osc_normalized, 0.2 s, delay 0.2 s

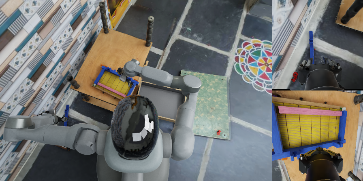R 513 157 414, 29 34 -89, 31 85 42, 0. L 182 622 112, 23 1 -97, 9 -100 1, 42. Camera -41 0 1533, 36 2 -93, 9 -100 2

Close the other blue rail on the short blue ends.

[0.003, 0.000, 0.000, 0.000, 0.000, 0.000, 1.00, -0.029, 0.031, -0.025, -0.002, -0.013, 0.023, 0.12]
